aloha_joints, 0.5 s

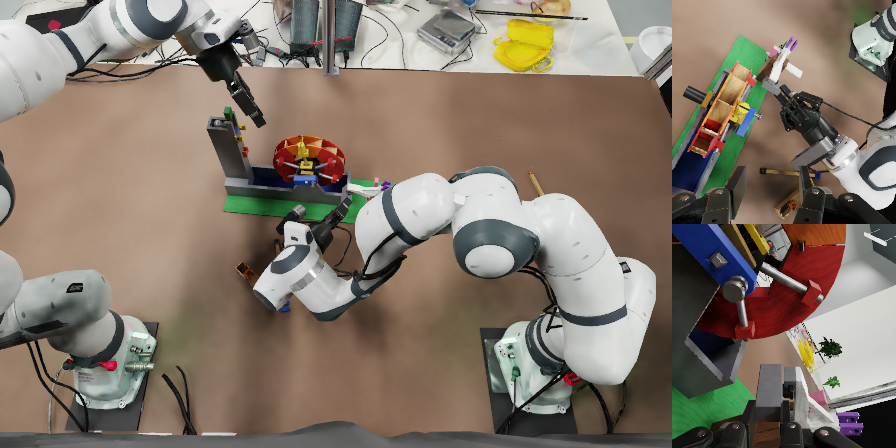R joints 57 50 28 -95 -81 73 79, 351 -42 130, 83 -52 -22, -3 -43 90, 22. L joints 16 2 -43 -106 -33 101 49, 429 160 382, -31 -47 -83, -84 -26 47, 48. Camera -186 -5 1092, 45 -1 -90, 1 -100 2
[0.282, 0.034, -0.758, -1.852, -0.574, 1.766, 0.853, 0.55, 1.002, 0.872, 0.487, -1.654, -1.415, 1.276, 1.376, 0.25]

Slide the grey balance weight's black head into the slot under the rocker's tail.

[0.282, 0.034, -0.758, -1.852, -0.574, 1.766, 0.853, 0.54, 0.987, 0.870, 0.482, -1.654, -1.425, 1.290, 1.364, 0.00]
